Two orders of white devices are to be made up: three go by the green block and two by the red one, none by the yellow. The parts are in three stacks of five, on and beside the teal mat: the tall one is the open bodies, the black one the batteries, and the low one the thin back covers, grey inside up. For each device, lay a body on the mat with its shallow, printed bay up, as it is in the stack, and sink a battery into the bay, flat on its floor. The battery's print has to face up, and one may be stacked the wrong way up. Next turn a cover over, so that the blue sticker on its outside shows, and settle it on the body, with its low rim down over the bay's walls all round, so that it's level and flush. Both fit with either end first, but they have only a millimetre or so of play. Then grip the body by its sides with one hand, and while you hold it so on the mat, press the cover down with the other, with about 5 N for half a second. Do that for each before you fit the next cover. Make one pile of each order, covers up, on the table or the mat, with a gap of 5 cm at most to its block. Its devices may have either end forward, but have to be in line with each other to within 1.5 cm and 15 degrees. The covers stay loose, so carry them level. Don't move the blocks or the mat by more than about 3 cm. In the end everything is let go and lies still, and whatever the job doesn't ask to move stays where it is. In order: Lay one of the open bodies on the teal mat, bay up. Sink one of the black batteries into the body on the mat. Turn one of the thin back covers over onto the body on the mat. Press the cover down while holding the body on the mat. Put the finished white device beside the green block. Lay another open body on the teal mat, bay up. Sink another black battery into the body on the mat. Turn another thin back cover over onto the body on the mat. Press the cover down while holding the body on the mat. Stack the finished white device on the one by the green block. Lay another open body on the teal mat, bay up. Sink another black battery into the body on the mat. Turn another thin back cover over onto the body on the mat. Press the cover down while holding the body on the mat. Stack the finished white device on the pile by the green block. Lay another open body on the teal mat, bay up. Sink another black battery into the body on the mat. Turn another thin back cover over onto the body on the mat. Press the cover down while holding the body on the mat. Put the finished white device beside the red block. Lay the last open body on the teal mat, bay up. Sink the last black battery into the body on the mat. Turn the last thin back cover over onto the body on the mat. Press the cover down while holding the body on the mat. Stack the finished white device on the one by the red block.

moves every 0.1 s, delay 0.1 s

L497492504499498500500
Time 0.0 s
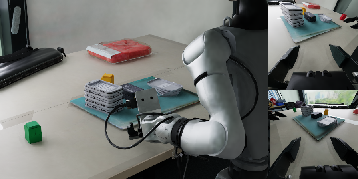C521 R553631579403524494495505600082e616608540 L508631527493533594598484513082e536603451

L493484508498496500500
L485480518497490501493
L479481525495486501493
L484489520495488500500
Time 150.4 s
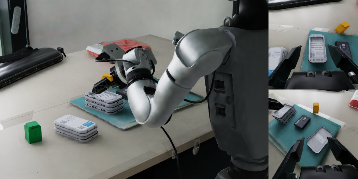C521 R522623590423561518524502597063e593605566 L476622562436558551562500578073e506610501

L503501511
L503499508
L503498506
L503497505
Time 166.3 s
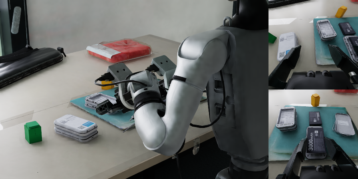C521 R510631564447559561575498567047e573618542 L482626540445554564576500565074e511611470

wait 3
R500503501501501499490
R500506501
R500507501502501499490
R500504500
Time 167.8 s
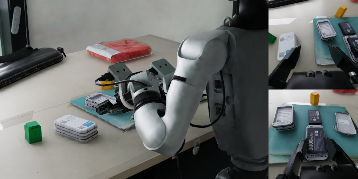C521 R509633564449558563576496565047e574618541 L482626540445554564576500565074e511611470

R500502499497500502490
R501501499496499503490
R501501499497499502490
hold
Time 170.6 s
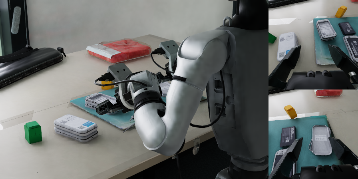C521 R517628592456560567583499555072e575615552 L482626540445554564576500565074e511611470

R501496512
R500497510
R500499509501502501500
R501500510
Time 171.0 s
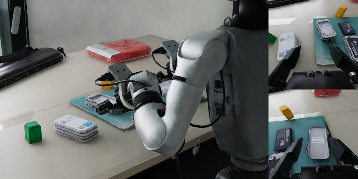C521 R518629595457561567584500554072e576614554 L482626540445554564576500565074e511611470

R501500510
R501499510
R500498507
R500497505
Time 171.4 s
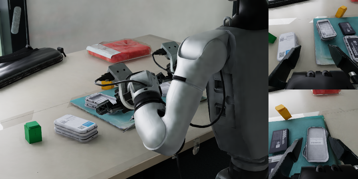C521 R519631597457561567584500554072e577614554 L482626540445554564576500565074e511611470

R499496504
R499496504
R500496504
R499495504
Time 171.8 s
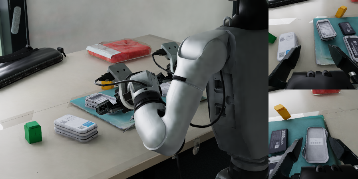C521 R519631597457561567585500553072e577614554 L482626540445554564576500565074e511611470

R499496503
R500497502
hold
hold
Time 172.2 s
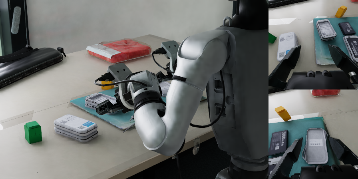C521 R518630598457560568585500553072e577614555 L482626540445554564576500565074e511611470

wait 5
R500504500500501500500
R501507500
R502509500
R501512498
R501512499
R501511499
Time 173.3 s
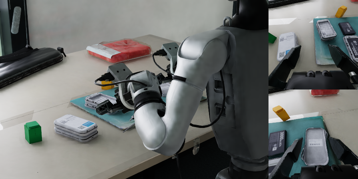C521 R519632598458559569585501552072e577614554 L482626540445554564576500565074e511611470

R501508499
R501506499
R501505499
R501505498
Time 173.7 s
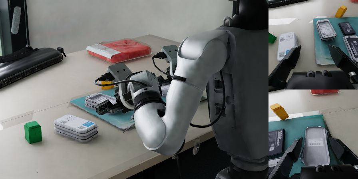C521 R519633598458559569585501552072e578615554 L482626540445554564576500565074e511611470

R501504498
R501504498
R501503499
R501502499
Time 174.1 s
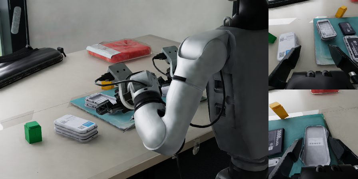C521 R519634598458559569585500552072e578615554 L482626540445554564576500565074e511611470

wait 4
R499499500
hold
hold
hold
R499499499500500501479
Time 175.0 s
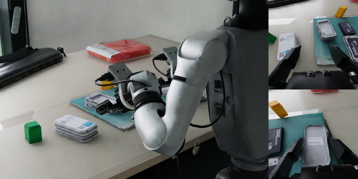C521 R519635598458560568585500552072e578615554 L482626540445554564576500565074e511611470

R499499500500500500479
R499499500500500500488
R499500500500500500492
R500500500500500500492
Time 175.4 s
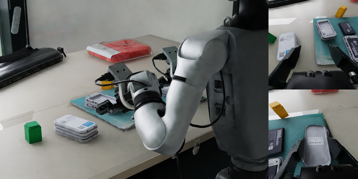C521 R519634598458559568585501552059e578615554 L482626540445554564576500565074e511611471

R500500500500500500492
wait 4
R500496500 L501496502502500498500
R500493500 L503492504503501496500
R499487498498499503490 L507489508508502492500
R498484497496499506490 L510488512512503489500
R497483495493497512490 L513488515515503487500
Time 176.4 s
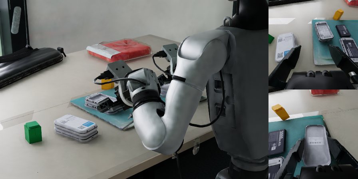C521 R519632598457559568585502552059e578615554 L483624541449554567576492564074e511611471

R495484493492496516490 L514488516517503486500
R495485491490495518490 L514488517517503485500
R495486492489496519490 L513488517517503484500
R495485492489496520490 L513488517517504484500
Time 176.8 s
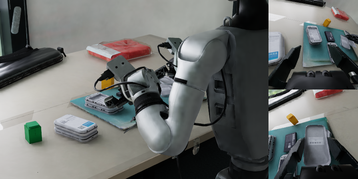C521 R517626595444557560581522555059e579615553 L488620547460547578575468558074e513613473

R495486492489496521490 L513488517517504484500
R495486491489495521490 L514488517517503485500
R495486491489495521490 L514489517517503484500
R495485491489495521490 L515488517518504484500
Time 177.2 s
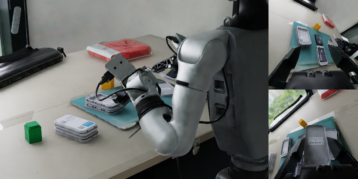C521 R515622592428549550570547554059e582616551 L492615552471537588568444546074e517615475

R494485491489495521490 L516489517517504484500
R495485491489495520490 L516488517517504484500
R495485490488496520490 L517488517517505485500
R495486490488496520490 L517488517517505485500
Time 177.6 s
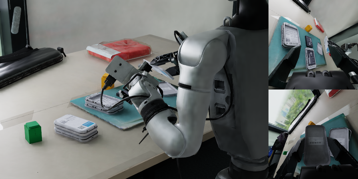C521 R512616589416536540553568550059e583617548 L496611558479523595557424531074e521617478

R495485491488495521490 L517488517518505484500
R496486492489495521490 L517488517517505484500
R496487491488495520490 L517488517517505484500
R496487491488495520490 L518487518518505485500
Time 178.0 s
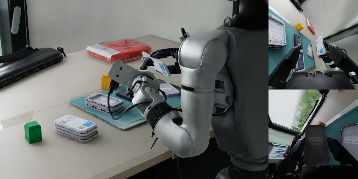C521 R510611585407519532532585542059e583618545 L500608563485507599543411513074e526619482

R497487491489495519490 L517486517518505485500
R498492494492497513490 L513490512512504491500
R498492494492497512490 L512491510510503492500
R499495496495498508490e500501496 L510493507507503495500e499500502
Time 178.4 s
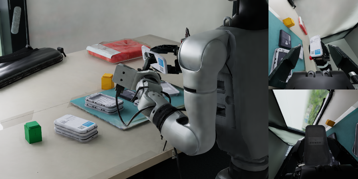C521 R509607583404505527514593534059e583619543 L504605567488493599530405497074e529619485

R499495495494498510490 L510492508508503494500
R499495495494498510490 L511491509508504494500
R500497496495498508490e499501496 L510491507507503494500e501500504
R500496496495498508490 L510492506506503496500
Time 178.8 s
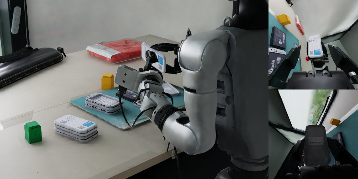C521 R508604582403494525502596529059e582619542 L505603569488486598523403489074e529619486

R500498497496498505490e500501497 L508493504505502497500e498500500
R499497496495498507490 L508494505505502496500
R498495494494497509490 L510492506506503495500
R499495495495497507490 L508493505505503496500
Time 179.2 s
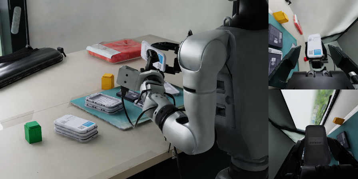C521 R508603581404488524495597525059e582619541 L506603570488483598520403486074e529619486

R499496495495497507490 L507493503504503498500
R499495495495497508490 L506494502503502499500
R499497495496498506490 L506494502503502499500
R500499496497499503490 L506494502502502499500
